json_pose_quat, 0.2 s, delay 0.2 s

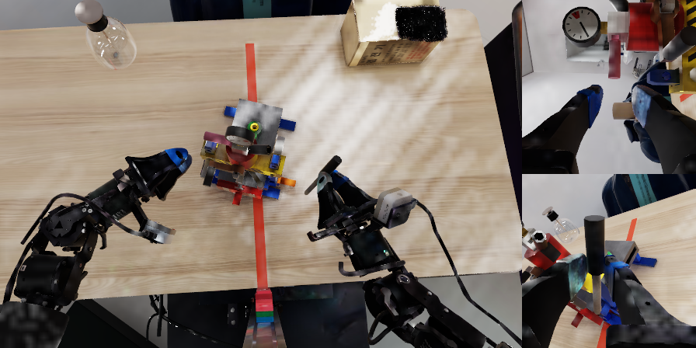R 271 -113 197, 92 35 -16, 23 -84 -50, 13. L 309 104 208, 51 -86 1, 2 -1 -100, 26. Camera 154 1 750, 22 -2 -98, -5 -100 1
{"right": {"position": [0.271, -0.113, 0.197], "rotation": [0.280, -0.759, 0.064, -0.585], "gripper": 0.013}, "left": {"position": [0.309, 0.104, 0.208], "rotation": [0.193, -0.182, 0.678, -0.686], "gripper": 0.026}}

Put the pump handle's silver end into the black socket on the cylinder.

{"right": {"position": [0.277, -0.107, 0.226], "rotation": [0.319, -0.653, 0.131, -0.675], "gripper": 0.000}, "left": {"rotation": [0.194, -0.182, 0.677, -0.686], "gripper": 0.027}}
